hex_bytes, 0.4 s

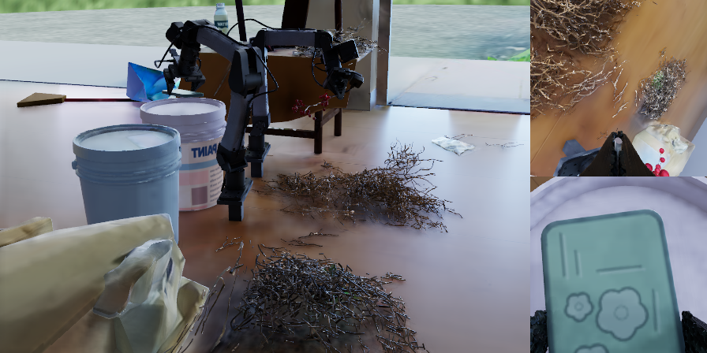R -289 430 2215, -27 87 40, 88 6 47, 82. L 261 474 2309, 14 68 -72, 31 -72 -62, 3. Camera 820, 0 32 95, 100 1 0

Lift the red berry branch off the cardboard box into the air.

7FD7FE8097F58077FD90D8098058017F6809800FFF
